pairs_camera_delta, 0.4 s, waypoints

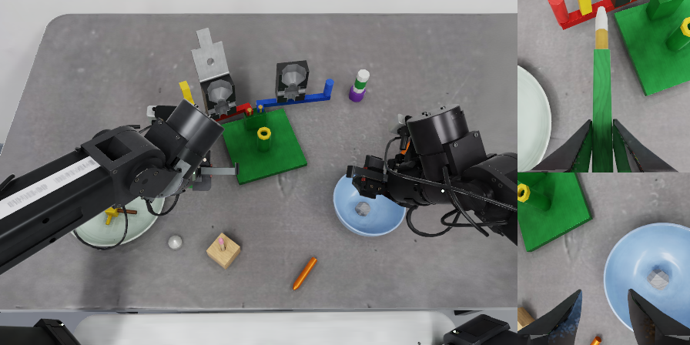R 179 20 630, -34 4 94, 92 22 33, 35. L -114 -6 636, 2 -5 100, 100 1 -2, 14. Camera 713, 0 -46 -89

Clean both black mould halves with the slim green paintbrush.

R: position x=-18 y=+22 z=+9 rotation rx=-9.3 ry=+1.4 rz=+3.9 grip=-1 | L: position x=-46 y=-9 z=+1 rotation rx=-1.5 ry=+6.0 rz=+6.4 grip=-14
